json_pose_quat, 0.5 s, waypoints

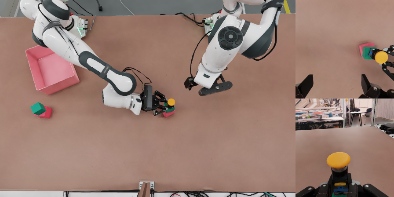R 571 134 152, 2 94 -35, 100 -2 0, 29. L 526 256 298, 0 0 -100, 26 -97 0, 89. Camera 855 32 1062, -33 -2 -94, 0 100 -2
{"right": {"position": [0.571, 0.134, 0.152], "rotation": [0.399, -0.587, -0.576, -0.405], "gripper": 0.029}, "left": {"position": [0.526, 0.256, 0.298], "rotation": [0.002, 0.992, 0.129, 0.000], "gripper": 0.089}}

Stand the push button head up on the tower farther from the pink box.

{"right": {"position": [0.567, 0.131, 0.151], "rotation": [0.399, -0.588, -0.578, -0.402], "gripper": 0.000}}
